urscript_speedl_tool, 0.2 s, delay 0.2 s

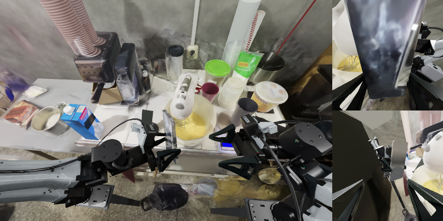R 130 379 137, -100 -1 0, -1 36 93, 95. L -3 426 176, 91 12 39, 40 -39 -83, 79. Camera 626, -4 81 59, 100 4 0

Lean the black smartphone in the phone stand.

speedl(in_tool([0.003, -0.005, 0.001, -0.02, 0.00, -0.11]), a=5) # right
rq_move(6) # right
speedl(in_tool([-0.009, -0.123, -0.020, 0.71, -0.11, 0.09]), a=5) # left
rq_move(69) # left
